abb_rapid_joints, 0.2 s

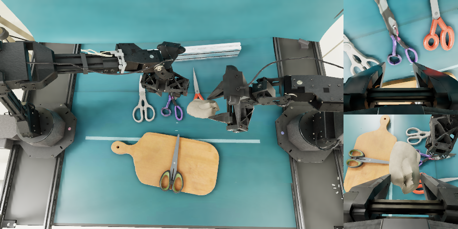R joints -7 -24 41 12 29 -14, 31 -101 218, 1 70 -71, 100 -2 0, 52. L joints 18 20 4 -6 60 -56, 121 26 90, -5 -14 -99, -24 -96 15, 50. Camera -168 2 806, 29 1 -96, 2 -100 -1
T_ROB_R: MoveAbsJ [-7.1,-23.6,40.6,11.8,28.6,-14.5], vmax, fine, tool0;
T_ROB_R: g_MoveTo 52.2;
T_ROB_L: MoveAbsJ [17.8,19.7,3.5,-5.9,60.1,-55.6], vmax, fine, tool0;
T_ROB_L: g_MoveTo 49.8;

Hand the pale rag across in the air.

T_ROB_R: g_MoveTo 12.7;
T_ROB_L: MoveAbsJ [17.3,12.7,8.4,-7.4,55.7,-45.9], vmax, fine, tool0;
T_ROB_L: g_MoveTo 50.0;
